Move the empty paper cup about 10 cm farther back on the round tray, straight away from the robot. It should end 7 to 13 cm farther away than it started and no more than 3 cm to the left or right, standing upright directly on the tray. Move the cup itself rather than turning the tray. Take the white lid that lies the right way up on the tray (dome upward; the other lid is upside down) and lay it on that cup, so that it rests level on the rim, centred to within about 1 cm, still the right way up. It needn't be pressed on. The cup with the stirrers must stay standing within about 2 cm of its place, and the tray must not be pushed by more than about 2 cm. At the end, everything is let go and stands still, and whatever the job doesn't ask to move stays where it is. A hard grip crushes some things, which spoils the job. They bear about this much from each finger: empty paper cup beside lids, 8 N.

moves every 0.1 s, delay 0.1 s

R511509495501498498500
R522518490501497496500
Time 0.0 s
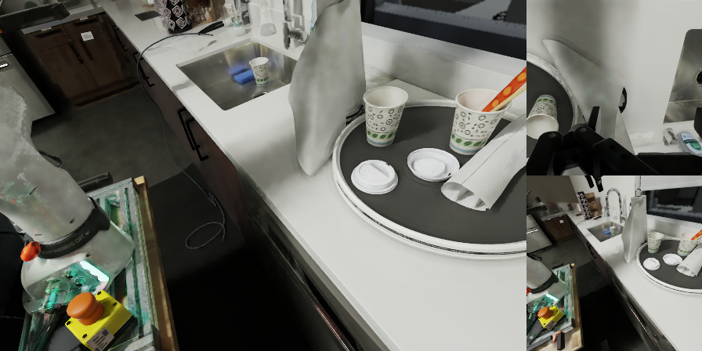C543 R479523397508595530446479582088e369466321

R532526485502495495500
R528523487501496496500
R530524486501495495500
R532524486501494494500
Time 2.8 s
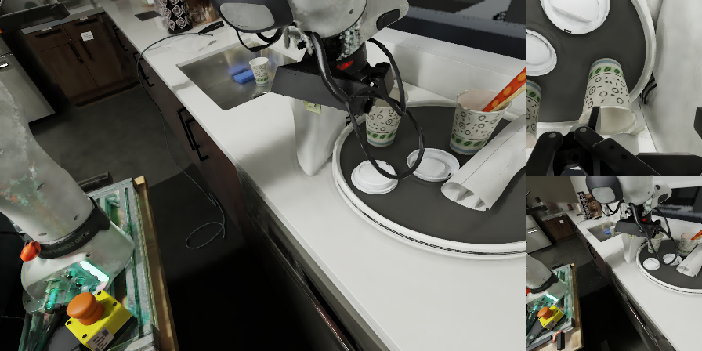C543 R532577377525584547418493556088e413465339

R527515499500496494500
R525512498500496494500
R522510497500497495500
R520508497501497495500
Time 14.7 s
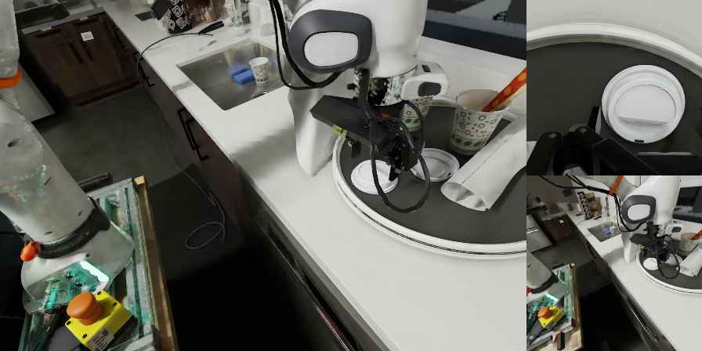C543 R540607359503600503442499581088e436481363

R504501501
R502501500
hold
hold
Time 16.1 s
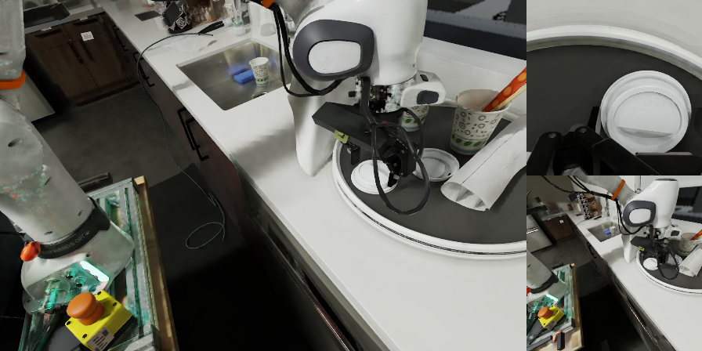C543 R539611358500600499441501581088e438484366

R505503504503501498500
R504502503502500498500
R503502502502499498465
R502501501501499499465
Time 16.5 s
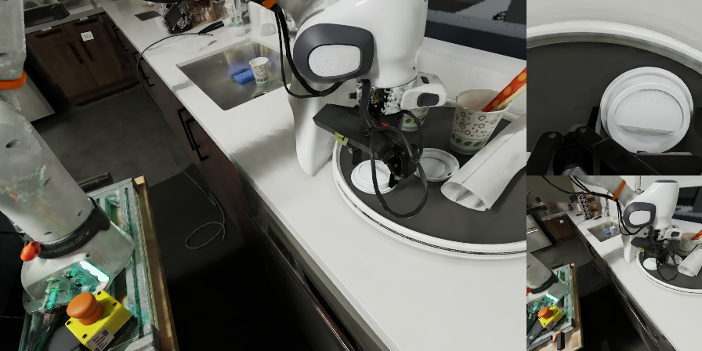C543 R541612359502600502443500582085e438484365

R500501500501499500468
R499500500500499500475
R498501500500499500475
R498500500500499500475
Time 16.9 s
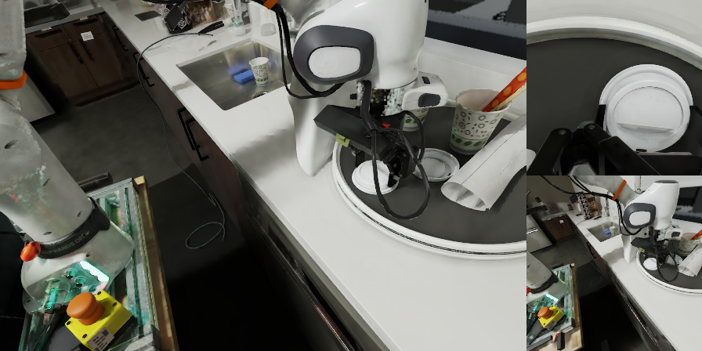C543 R541612359503600502442500581078e439484365

hold
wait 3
R499485502
R500469503
R505453511
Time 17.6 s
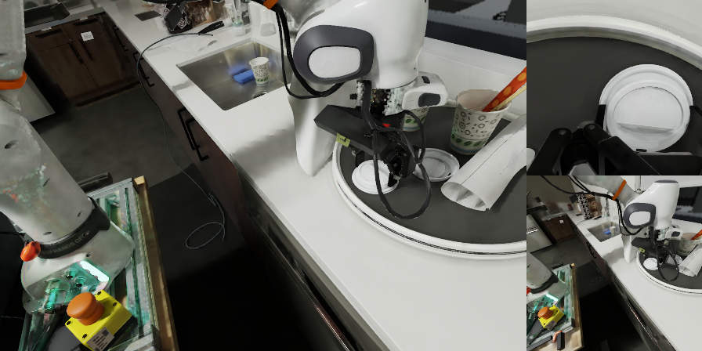C543 R541611360503600503441500581078e438483365

R510440517
R517434527
R523433533498502502490
R528436535497502502490
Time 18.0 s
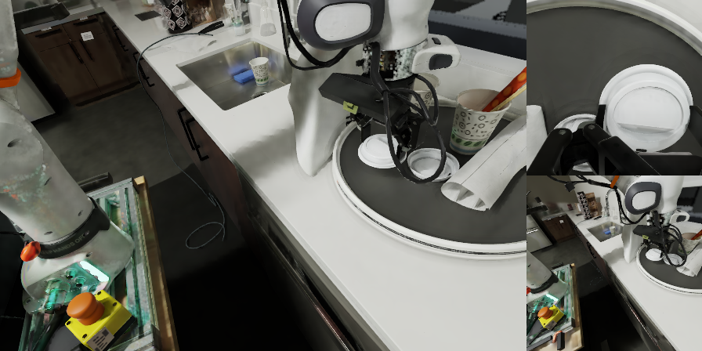C543 R546595368504600505440498580078e435480363

R532439536496502502490
R532452533496502502490
R532466531495503503490
R531479527494503503490
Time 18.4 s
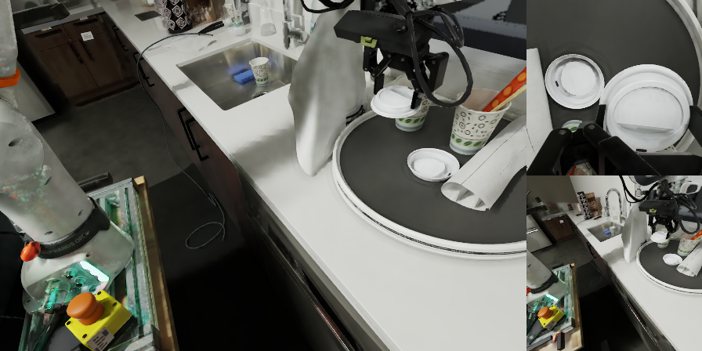C543 R554577380505600508440497580078e436482364

R533493527494503503490
R535501530494503502490
R534504531495503502490
R527505524496503502490
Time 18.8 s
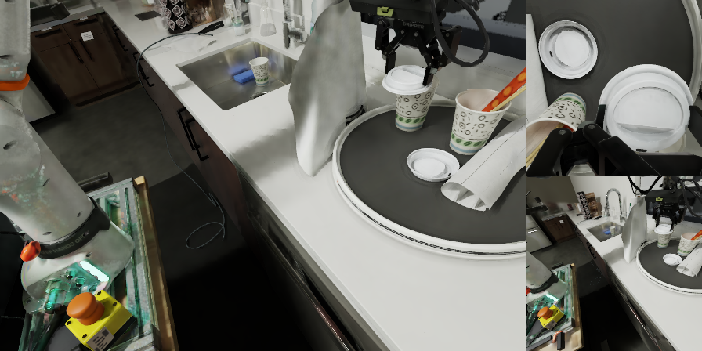C543 R562576389504600505440498580078e442488367

R524505521497502502490
R521504519497502502490
R519502518498503502490
R517502517498503502490
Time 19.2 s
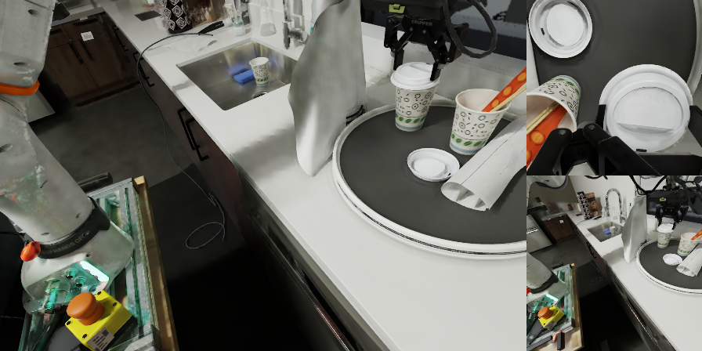C543 R568578395504600504440499580078e448496370

R514502515498503502490
R512501512497503501490
R510501510497503501490
R508500510498502501490
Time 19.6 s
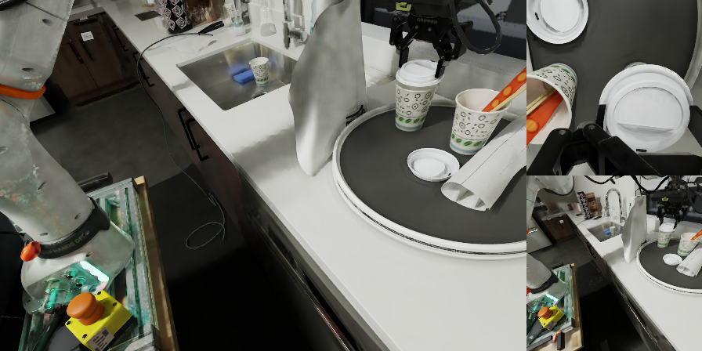C543 R572578399504600504440499580078e452502370

R507500510498502502490
R506500510498502502490
R505500507498503502490
R503500505498503502490
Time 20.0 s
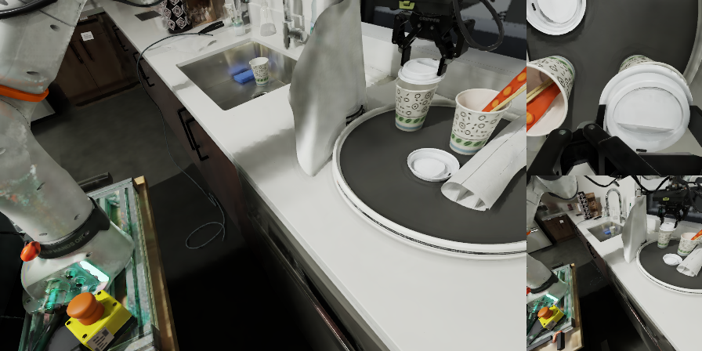C543 R573579401504600504440499580078e454505370

R502500503498503502490
R500499503498503501490
R499499503498503501490
R499499503498503501490
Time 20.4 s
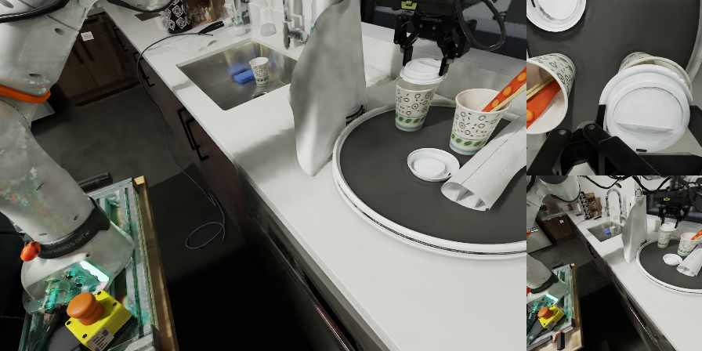C543 R574579401503600504441499580078e455507370

R499499502
hold
hold
R501500497
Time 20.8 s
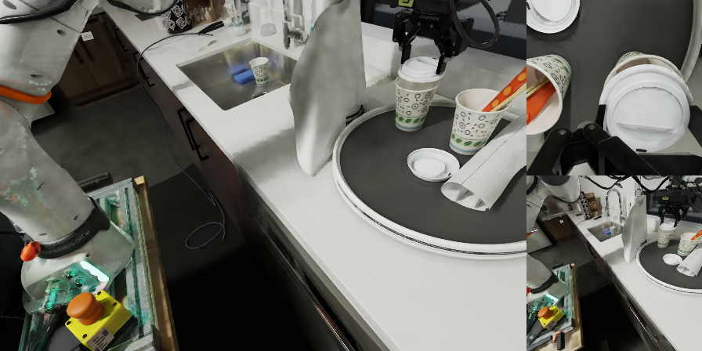C543 R574579403502600503442499582078e455508370

R501499496
R500499496
R500499498
hold
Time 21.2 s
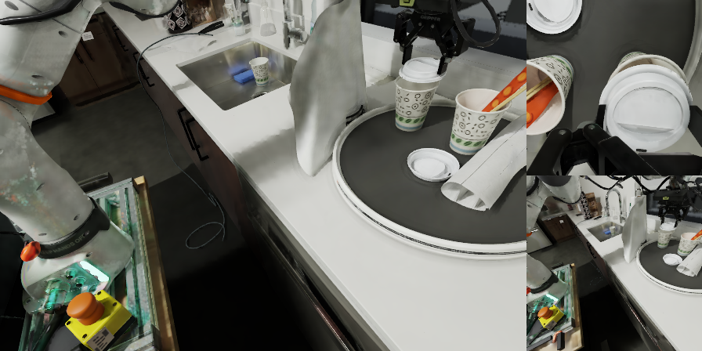C543 R574579402503600502442500582078e456508371

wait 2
R496501499
R493503499
R490505500
R488506500
R490507500
R492508499
